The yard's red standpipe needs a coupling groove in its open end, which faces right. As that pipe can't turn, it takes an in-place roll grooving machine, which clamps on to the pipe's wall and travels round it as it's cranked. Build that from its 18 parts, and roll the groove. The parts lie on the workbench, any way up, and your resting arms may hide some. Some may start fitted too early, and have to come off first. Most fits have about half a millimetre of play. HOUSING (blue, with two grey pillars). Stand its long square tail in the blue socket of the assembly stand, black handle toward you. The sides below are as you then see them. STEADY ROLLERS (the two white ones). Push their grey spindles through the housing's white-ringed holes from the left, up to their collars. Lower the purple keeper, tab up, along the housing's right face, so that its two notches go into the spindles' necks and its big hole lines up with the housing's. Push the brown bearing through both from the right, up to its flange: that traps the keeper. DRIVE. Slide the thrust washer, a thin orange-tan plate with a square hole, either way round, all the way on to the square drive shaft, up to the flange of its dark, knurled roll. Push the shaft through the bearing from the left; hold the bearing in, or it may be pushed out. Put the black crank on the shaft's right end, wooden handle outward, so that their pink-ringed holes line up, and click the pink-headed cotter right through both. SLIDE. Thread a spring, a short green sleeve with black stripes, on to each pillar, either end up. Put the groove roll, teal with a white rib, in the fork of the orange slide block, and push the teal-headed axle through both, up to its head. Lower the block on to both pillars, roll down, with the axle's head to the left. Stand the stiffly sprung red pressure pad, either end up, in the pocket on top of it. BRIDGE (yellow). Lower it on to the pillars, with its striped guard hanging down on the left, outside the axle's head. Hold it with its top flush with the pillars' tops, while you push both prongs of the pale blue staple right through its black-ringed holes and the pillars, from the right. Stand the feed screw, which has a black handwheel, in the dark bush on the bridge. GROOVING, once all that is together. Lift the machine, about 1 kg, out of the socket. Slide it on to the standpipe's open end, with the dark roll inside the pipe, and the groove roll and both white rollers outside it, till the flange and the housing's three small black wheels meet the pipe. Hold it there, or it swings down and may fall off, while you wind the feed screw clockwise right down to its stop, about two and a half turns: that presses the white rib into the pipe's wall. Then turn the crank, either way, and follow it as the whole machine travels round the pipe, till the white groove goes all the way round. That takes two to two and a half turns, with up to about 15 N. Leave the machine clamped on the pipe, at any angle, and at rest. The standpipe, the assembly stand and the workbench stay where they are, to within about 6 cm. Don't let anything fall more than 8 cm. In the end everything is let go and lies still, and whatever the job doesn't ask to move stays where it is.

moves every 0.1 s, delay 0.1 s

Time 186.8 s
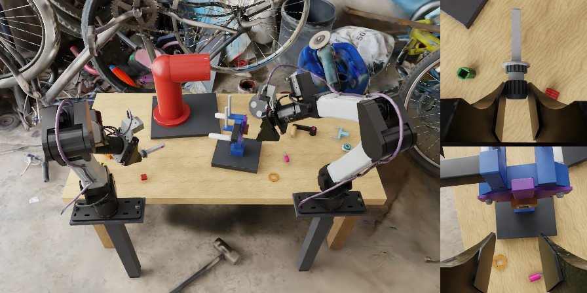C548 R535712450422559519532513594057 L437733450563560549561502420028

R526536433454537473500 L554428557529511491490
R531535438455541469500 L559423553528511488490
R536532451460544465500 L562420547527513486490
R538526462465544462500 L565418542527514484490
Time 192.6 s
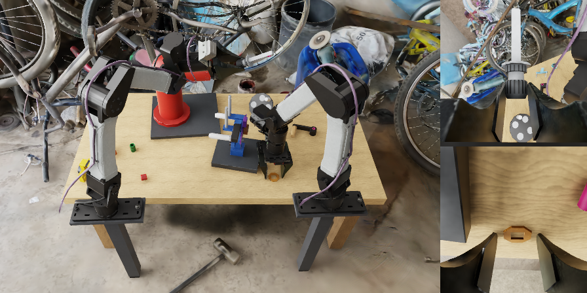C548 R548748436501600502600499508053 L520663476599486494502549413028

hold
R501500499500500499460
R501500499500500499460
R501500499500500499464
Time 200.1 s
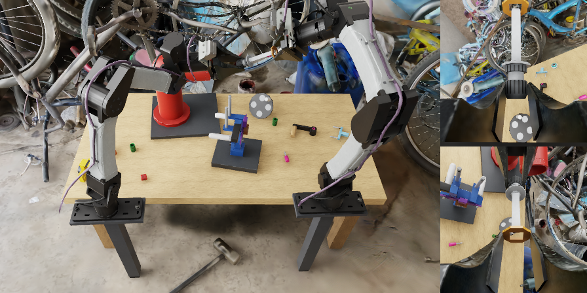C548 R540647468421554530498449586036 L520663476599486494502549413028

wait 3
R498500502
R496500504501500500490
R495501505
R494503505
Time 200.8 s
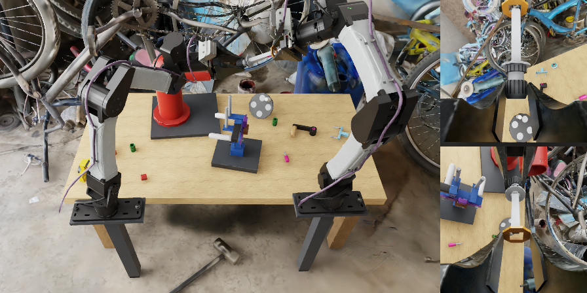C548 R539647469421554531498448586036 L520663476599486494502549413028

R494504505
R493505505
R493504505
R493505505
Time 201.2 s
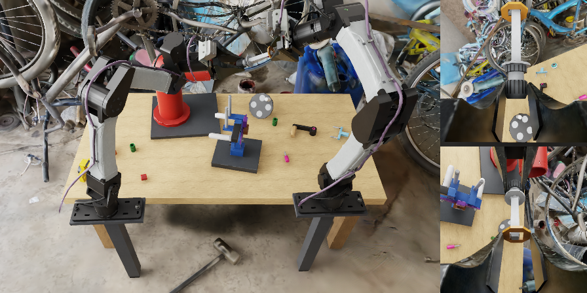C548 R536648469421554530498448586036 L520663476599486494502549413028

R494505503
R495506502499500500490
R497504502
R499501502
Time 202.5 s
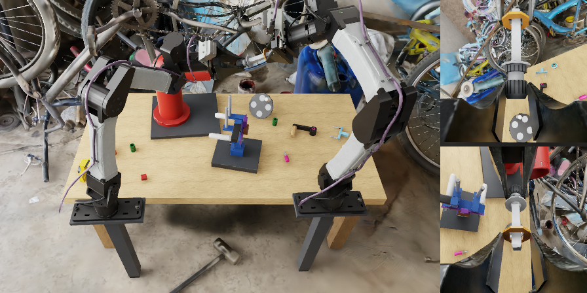C548 R534649470421553532507457590035 L520663476599486494502549413028

R487509510479513508490
R486509510479513509490
R487508510479514509490
R487507509479514509490
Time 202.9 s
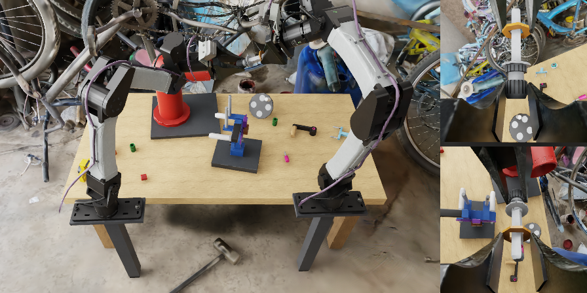C548 R531652471422553532524478595035 L520663476599486494502549413028

R487508509479514508490
R486509509479513508490
R487508509481512507490
R488508508482511507490
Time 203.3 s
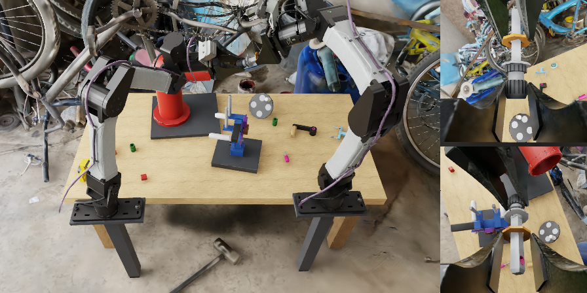C548 R528654473422554532536496593036 L520663476599486494502549413028

R490506507486508505490
R491506507489506504490
R491506507494503502490
R491505508497501501490
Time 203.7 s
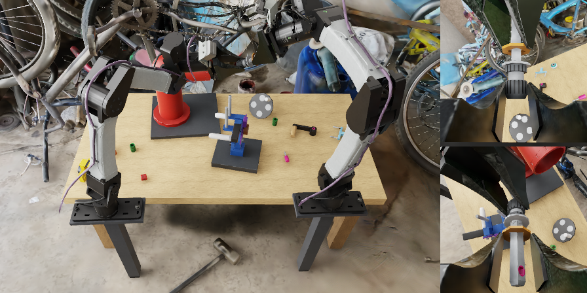C548 R527655474422554533543508590036 L520663476599486494502549413028

R490506508
R489507508
R489508506
R490509505498499500490
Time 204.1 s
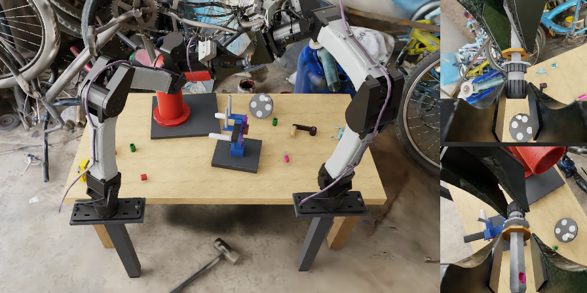C548 R525656474423554533544508590036 L520663476599486494502549413028

R491508505
R493506504
R493506503
R494506503
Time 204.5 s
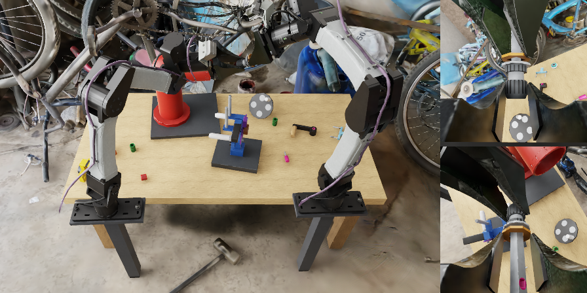C548 R525657475423554533544508589036 L520663476599486494502549413028

R494506503
R495505503
R497502502
hold
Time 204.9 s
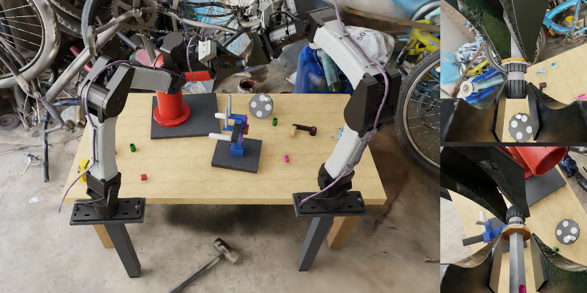C548 R524658475423555532544509590036 L520663476599486494502549413028

hold
L501498499
L501497499
L501497499
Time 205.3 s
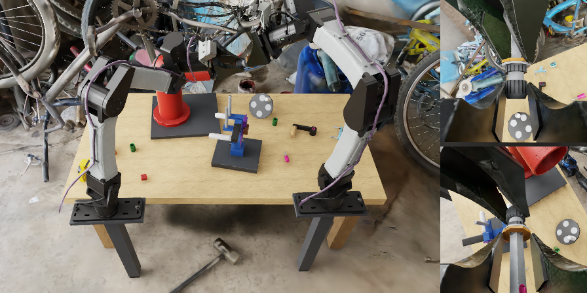C548 R524658476423555532544509590036 L520663477599487495502548412028

L501497499
L501497498
L501497498
L501497498
L501497498
R500499498500499501524 L501497498
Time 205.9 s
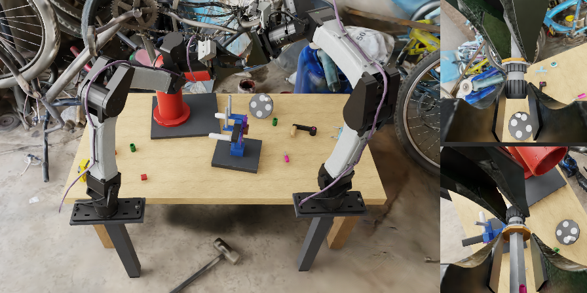C548 R523658476423555532543509590036 L520663477599486495502548412028

R500500498500499501524 L501498498
R500500498500499501522 L501498498
R503500501
R503501502
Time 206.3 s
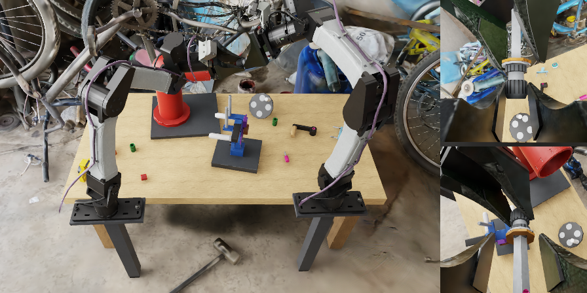C548 R523658475421554530541511590059 L520663477599486495503549413028

R503501502
R503501502
R503501502
R503501502
R503501502
R503501502
R503501502
R502501502
R502501501
R502501501
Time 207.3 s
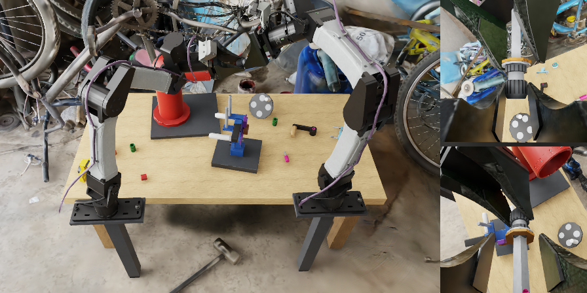C548 R523658475421554530542510590059 L520663477599486495503549413028

hold
hold
hold
R505500494498500499500
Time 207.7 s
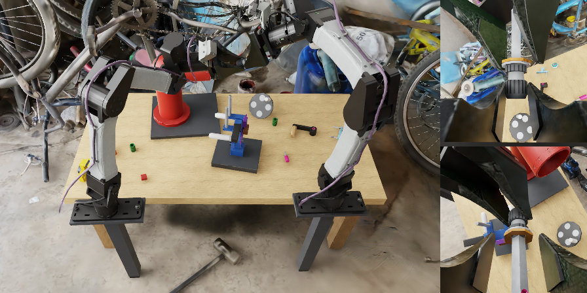C548 R523658475422554531542510590059 L520663476599486495503549413028

R511499490497499498500
R516496487497499498500
R520492484496498498500
R522486479496497499500 L499501503
R522480475497496501500 L499501504
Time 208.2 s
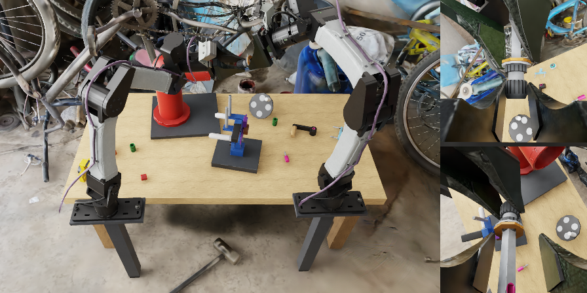C548 R528660475424558531544511589059 L521663475599486493501550413028

R524473473498496502500 L499501504
R525471470498495502500 L499501504
R524470471498495502500 L499501504
R523472471498494502500 L499501504
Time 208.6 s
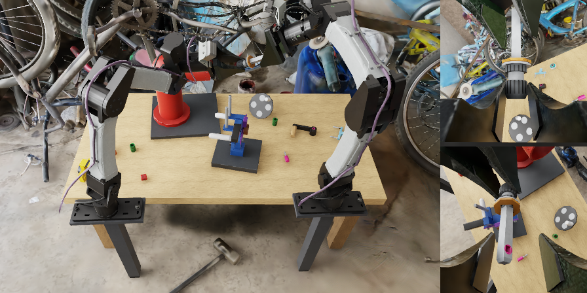C548 R537653472424557531545510589059 L521663475599486493501550413028

R521474473500495503500 L499500504
R519475475503495503500 L499501503
R508485472506494504500 L500501503
R498492469508494504500 L500501502
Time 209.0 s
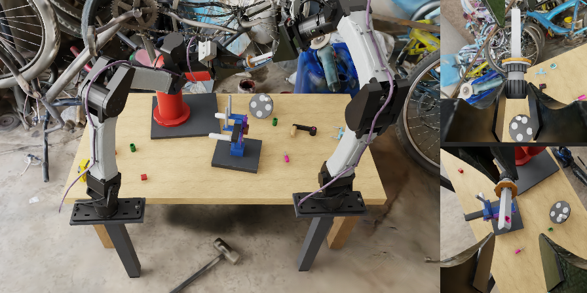C548 R543649469424556534545507589059 L521663476599486493501550413028

R490507465508493504500
R486514469509492505500
R481528473510490505500
R479536476512490505500
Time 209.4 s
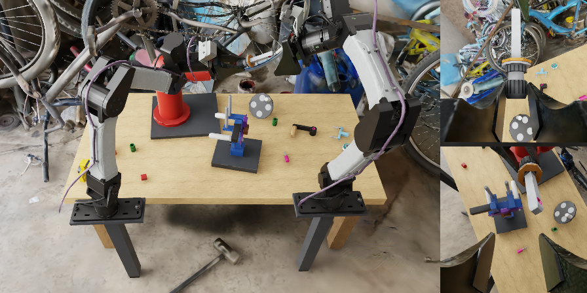C548 R541657459422553532539502592059 L521662476599486494502550413028

R478547481511488505500
R479550487512488504500
R482547500510489504500
R484543507509489503500
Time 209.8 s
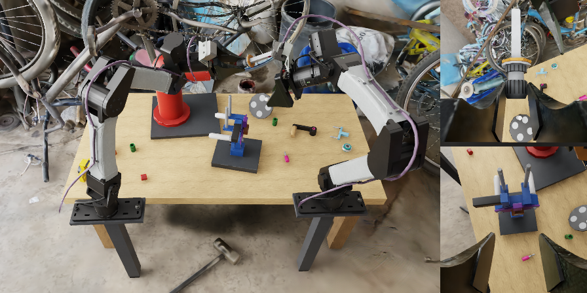C548 R537679451418552526530500595059 L521662476599486494502550413028

R487532517509490503500
R487528522508491504500
R484527522506492504500
R481526519505494504500
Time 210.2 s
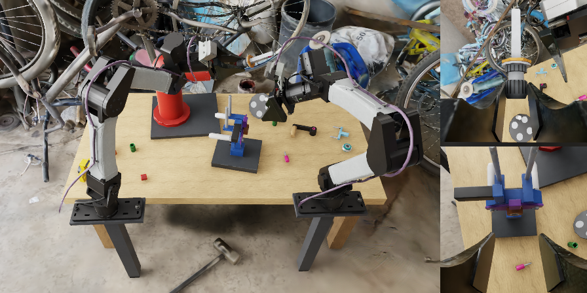C548 R534695457417551523524496597059 L521663476599486494502549413028

R479523512503495504500
R478521505501496503500
R481518496498496502500
R487516492495497500500
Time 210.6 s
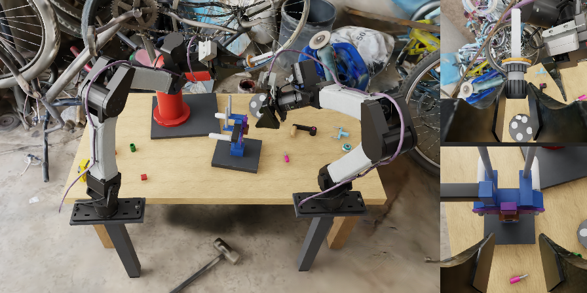C548 R530703458416550520521495598059 L521663476599486494502549413028

R492510494495499500500
R495505496496499500500
R496503497496499501500
R496502497496499501500
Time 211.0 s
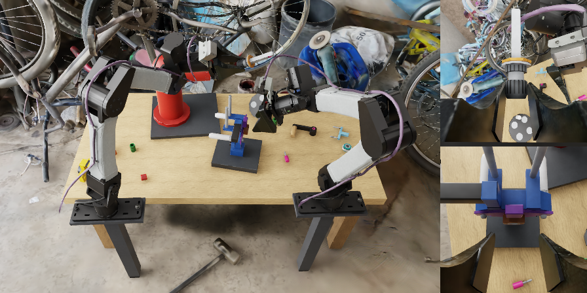C548 R529705457416551520521496598059 L521663476599486494502549413028

R496502497496499500500
R496502496496499500500
R497501497497499500500
R497499497
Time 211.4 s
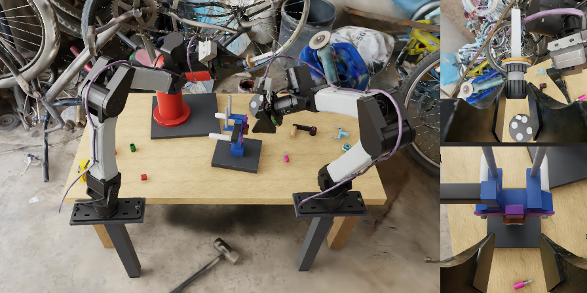C548 R529706457416552518521498598059 L521663476599486494502549413028

R498498498
R498498499
R499498499
R500498500
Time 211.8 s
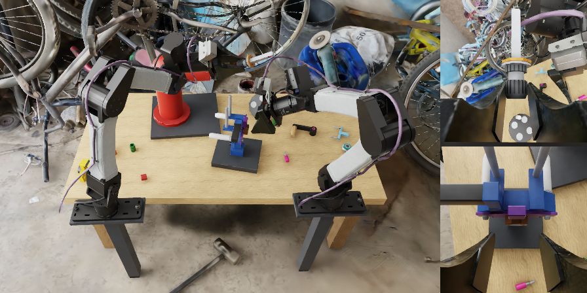C548 R529706456416552518520499598059 L521663476599486494502549413028

R499497500
R499497500
R500497500
R500498499
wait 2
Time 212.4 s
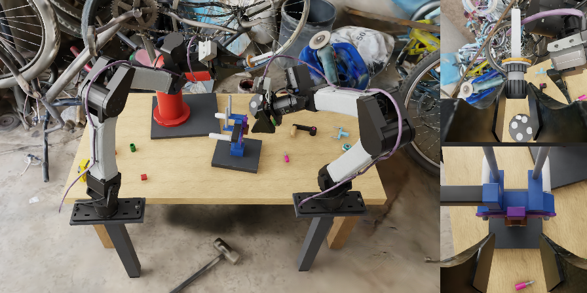C548 R529706456416552518520499598059 L521663476599486494502549413028

hold
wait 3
R496498504502500502500
R493497507504500504500
R491501508504500504494
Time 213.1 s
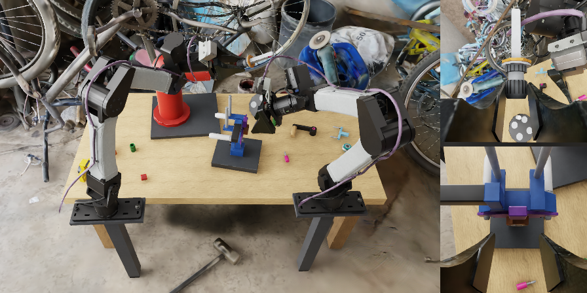C548 R528705456416551517520500598059 L521663476599486494502549413028

R489505509504500503494
R489511507503500502495
R490514505
R491516505
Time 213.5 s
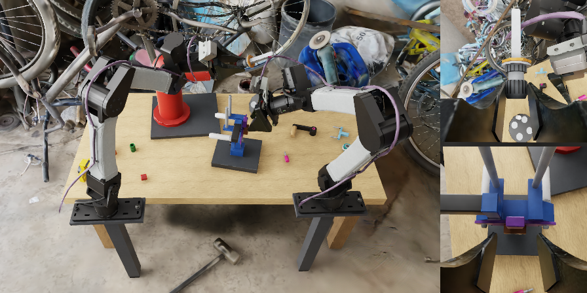C548 R525706458414549517518498598052 L521663476599486494502549413028

R493519504
R496521502499503499500
R498522500498503498500
R501518501499503498500
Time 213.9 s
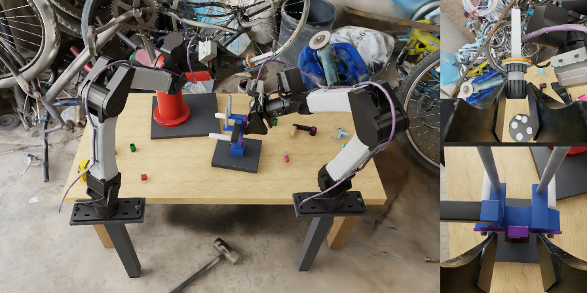C548 R522709457414549515517500599052 L521663476599486494502549413028

R502514501500503498500
R503511502501503498500
R503511502501503498500
R503511502501503498500
R503511502501503498500
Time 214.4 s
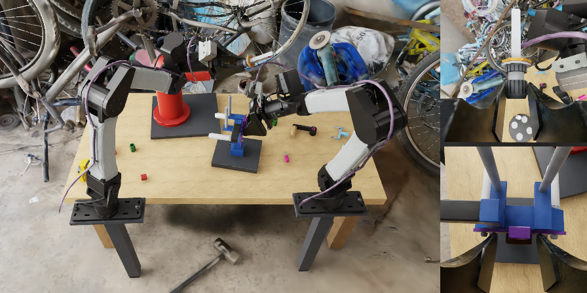C548 R522711457414549515517500599052 L521663476599486494502549413028

R503509502501503499500
R502505502
R501502502
hold
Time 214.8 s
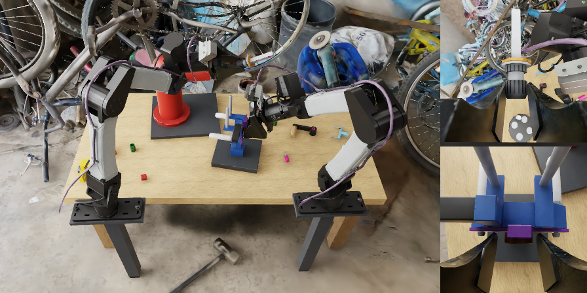C548 R523713457415550517519499598052 L521663476599486494502549413028

hold
hold
hold
R500501499499500499460
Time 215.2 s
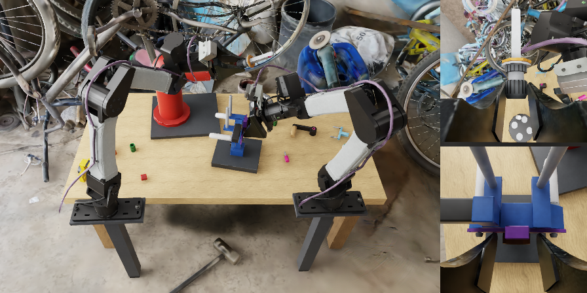C548 R522713458415550518520499598052 L521663476599486494502549413028

R500500499499500500460
R500500499499500500464
R500500499499499500467
R500500499500499500467
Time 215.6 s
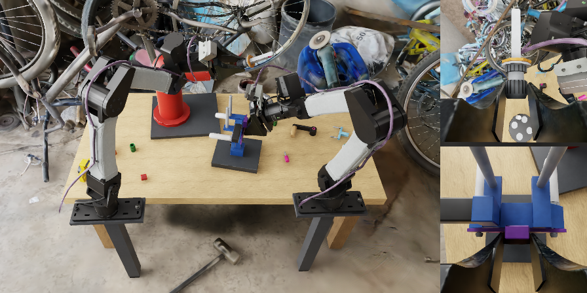C548 R522713458415550518520499598034 L521663476599486494502549413028

R500500499500499500467
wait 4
L494504505496498503490
L487509509492495506490
L470509511489490509490
L453505513488485512490
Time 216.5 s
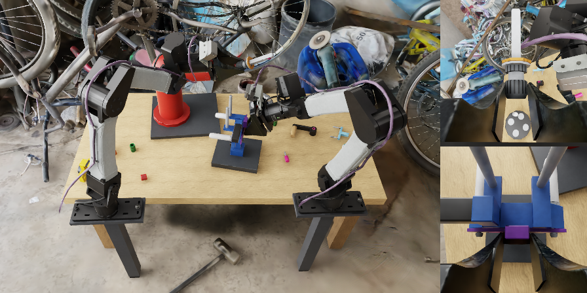C548 R522713458415550518520499598034 L519667478600491497501543410028

L441497498494483514490
L439492484499484515490
L443503471501487518490
L447516467501489520490
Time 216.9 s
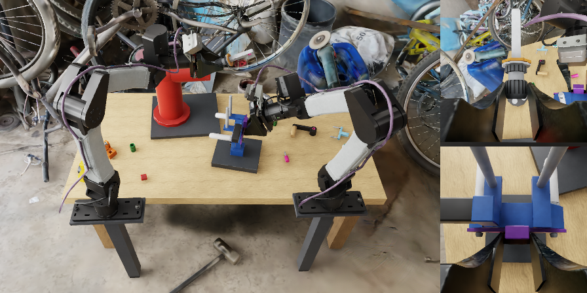C548 R522713458415550518519499598034 L500661475599502514512542410028

L449537471498491523490
L449551475495493524490
L451564483491496525490
L453571486487499525490
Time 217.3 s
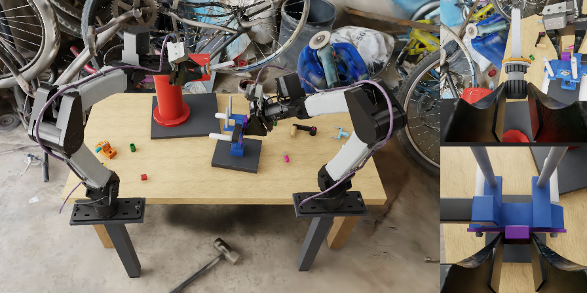C548 R522713458415550518519498598034 L483672469593526525512543410028

L458576487485504524490
L462577485484509523490
L474574485484515519490
L484563484487521514490
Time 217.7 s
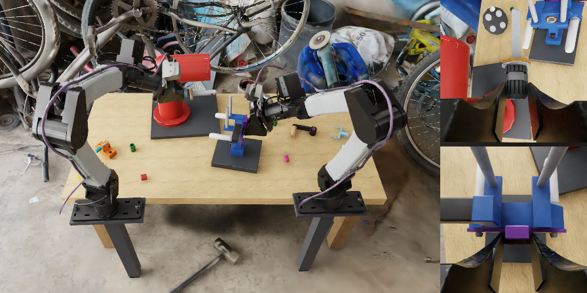C548 R522713458415550518519498598034 L471696468585551514499528404028

L505551485482521505490
L521545485475519498490
L529535488473513493490
L531525489475508491490
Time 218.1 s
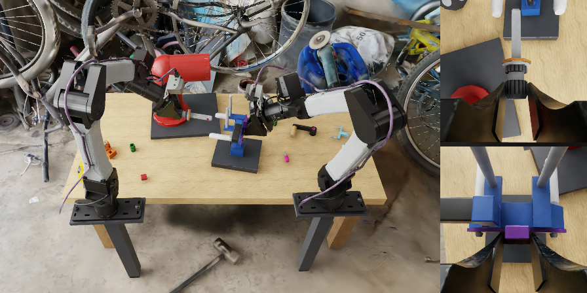C548 R522713458415550517519499598034 L473712469582557493485510402028

L528507487483505491490
L524495487490503492490
L522497488492503493490
L521498489493504493490
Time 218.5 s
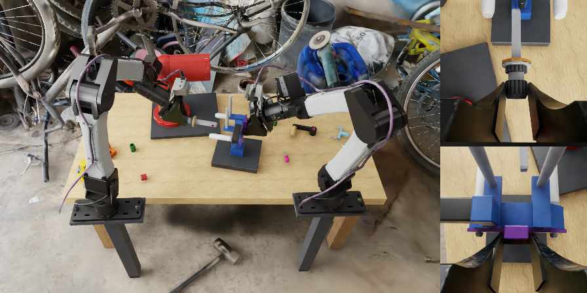C548 R522713457415550517519499598034 L475715468582555488485501401028

L521498490494505493490
L521498490495505493490
L521498490495505493490
L521498490495505493490
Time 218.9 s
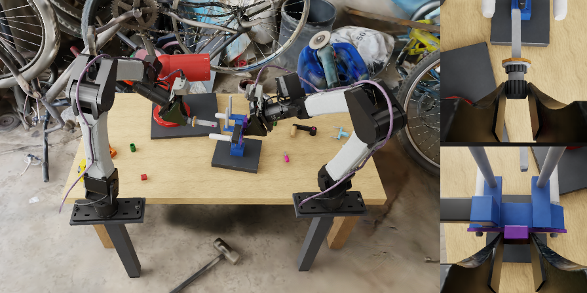C548 R522713457415550517519499598034 L475714468583555488485500401028

L520499491496505494490
L518500493497505495490
L516502494498505497490
L515504494498505498490
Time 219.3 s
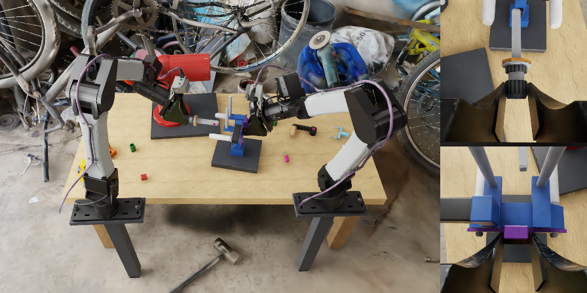C548 R522713457415550517519499598034 L477713467585551486485498401028

L514504495499504498490
L514505496499504498490
L514505496499504498490
L514505496500504499490
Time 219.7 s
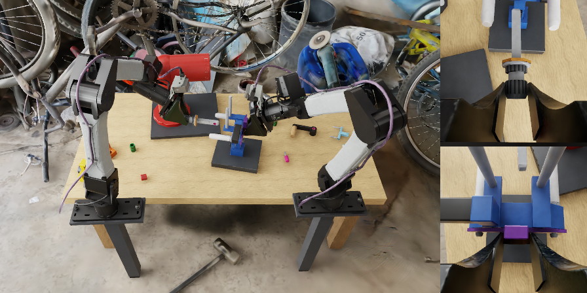C548 R522713457415550517519499598034 L477713467585551486485497401028

L514506496500505499490
L514506496500505499490
L514506496500505499490
L514506496500505499490
L514506496500505499490
L509506494499505499490
L505506492498506499490
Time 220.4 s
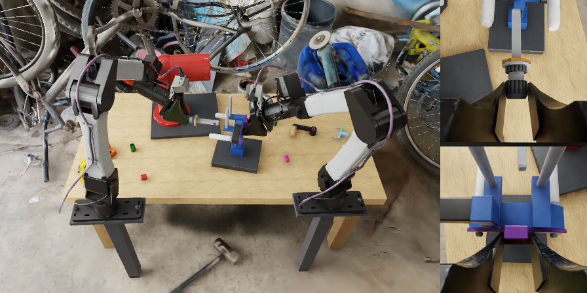C548 R522713457415550517519499598034 L477712467585551485485497401028

L500506493499506499490
L494507495499505498490
L494511496500506498490
L495514497499506498490
